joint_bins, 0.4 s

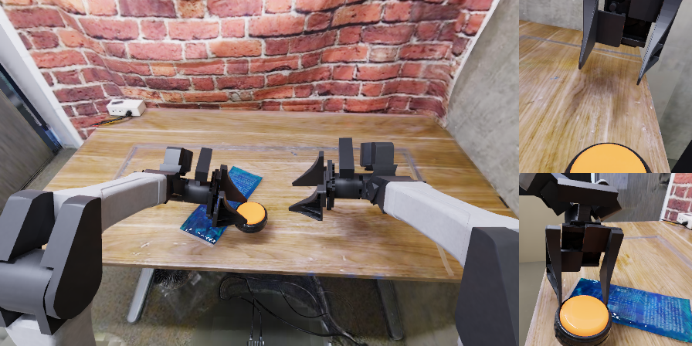R joints 2 108 74 -9 -74 -43, 421 -80 146, 17 97 -18, 99 -17 2, 74. L joints -6 117 80 -20 75 48, 409 50 97, 4 -97 -22, -99 -7 15, 66. Camera 51 -4 616, 69 2 -73, 3 -100 0

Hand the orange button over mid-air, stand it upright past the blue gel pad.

128 127 126 131 128 129 255 128 128 129 126 129 129 89
